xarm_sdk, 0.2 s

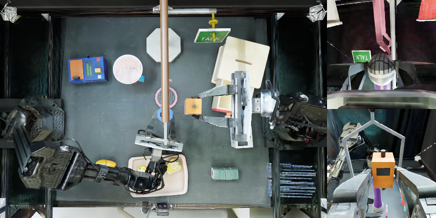R 43 -76 375, 0 100 1, 100 0 1, 32. L 30 -5 164, 98 -18 5, 17 98 8, 36. Camera 19 -3 861, 4 0 -100, 0 -100 0
right.set_servo_cartesian([42.7, -75.5, 375.2, 28.1, -89.1, -118.1])
right.set_gripper_position(445)
left.set_servo_cartesian([30.2, -4.6, 163.6, 59.0, 84.9, 48.8])
left.set_gripper_position(514)

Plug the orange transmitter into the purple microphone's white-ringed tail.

right.set_servo_cartesian([28.4, -42.9, 389.5, 25.6, -88.7, -115.2])
right.set_gripper_position(0)
left.set_servo_cartesian([30.4, -3.8, 167.9, 56.6, 85.1, 46.6])
left.set_gripper_position(2)
